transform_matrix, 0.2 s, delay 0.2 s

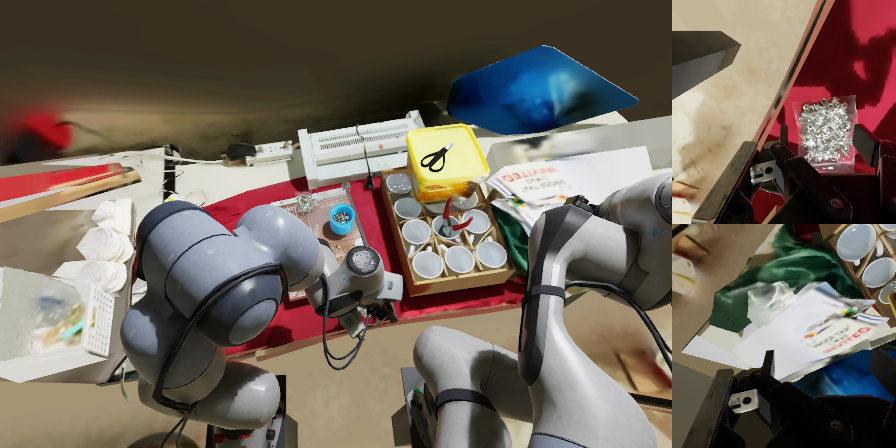R 244 -508 419, 40 -32 -86, 62 79 -1, 88. L 239 -79 23, 4 -9 -100, 82 57 -1, 64. Camera -123 16 1096, 51 -2 -86, -6 -100 -1
right matrix: -0.680 0.616 0.397 0.244 0.527 0.787 -0.319 -0.508 -0.509 -0.008 -0.861 0.419; gripper: 0.088
left matrix: -0.566 0.823 0.044 0.239 0.819 0.567 -0.088 -0.079 -0.098 -0.014 -0.995 0.023; gripper: 0.064

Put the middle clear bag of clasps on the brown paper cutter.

right matrix: -0.680 0.616 0.397 0.244 0.528 0.787 -0.319 -0.509 -0.509 -0.007 -0.861 0.419
left matrix: -0.558 0.829 0.047 0.240 0.826 0.560 -0.073 -0.071 -0.086 -0.002 -0.996 0.028; gripper: 0.065
